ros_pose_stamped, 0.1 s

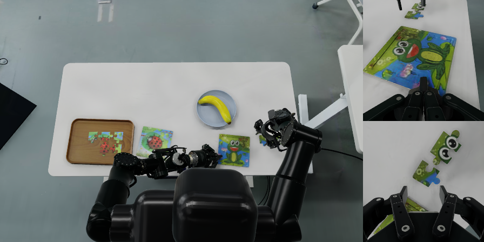R 374 -338 41, 0 0 -100, -82 -57 0, 60. L 287 -140 18, 22 -78 -59, -96 -27 0, 0. Camera 20 29 1296, 32 1 -95, 3 -100 0
right_pose: {position: {x: 0.3740, y: -0.3377, z: 0.0414}, orientation: {x: 0.886, y: -0.463, z: 0.000, w: 0.000}}
right_gripper: {position: 0.0602}
left_pose: {position: {x: 0.2870, y: -0.1400, z: 0.0184}, orientation: {x: 0.709, y: -0.540, z: 0.363, w: 0.273}}
left_gripper: {position: 0.0000}

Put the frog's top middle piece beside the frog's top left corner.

right_pose: {position: {x: 0.3706, y: -0.3175, z: 0.0411}, orientation: {x: 0.922, y: -0.387, z: 0.000, w: 0.000}}
right_gripper: {position: 0.0615}
left_pose: {position: {x: 0.2862, y: -0.1323, z: 0.0088}, orientation: {x: 0.714, y: -0.543, z: 0.353, w: 0.266}}
